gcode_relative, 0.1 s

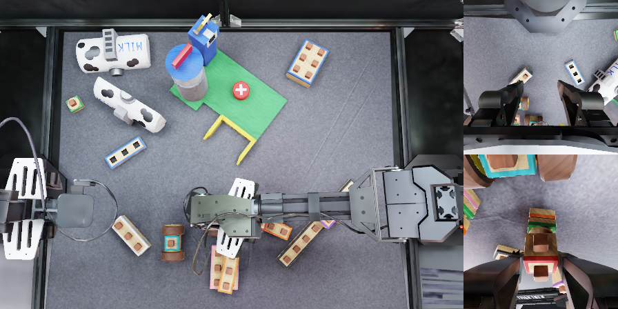R -51 -72 58, -14 -50 -86, 97 -26 0, 31. L -11 307 200, 0 -3 -100, 100 0 0, 53. Camera 2 -9 844, 12 0 -99, 0 -100 0

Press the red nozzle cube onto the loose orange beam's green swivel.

T1 G91 G1 X-0.4 Y-1.3 Z-2.8 A0.0 B0.0 C0.0 S0.0
T2 G91 G1 X0.0 Y0.0 Z0.0 A0.0 B0.0 C0.0 S54.0
